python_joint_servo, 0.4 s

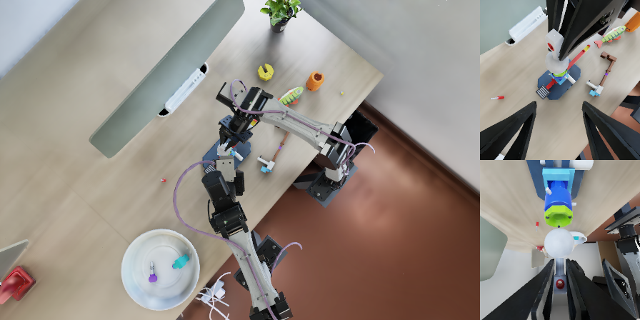R joints 11 113 104 -72 -46 104, 372 -22 225, -3 73 -68, -100 -2 2, 15. L joints -25 80 71 -48 12 17, 311 42 226, 40 -41 -82, -71 -70 0, 63. Camera 240 50 1176, 7 -7 -100, -75 -66 0
right.servo_j([0.193, 1.966, 1.817, -1.260, -0.806, 1.823])
right.gripper.move(0.015)
left.servo_j([-0.429, 1.397, 1.239, -0.834, 0.207, 0.305])
left.gripper.move(0.063)

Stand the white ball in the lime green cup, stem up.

right.servo_j([0.185, 2.034, 1.903, -1.371, -0.816, 1.691])
right.gripper.move(0.000)
left.gripper.move(0.062)
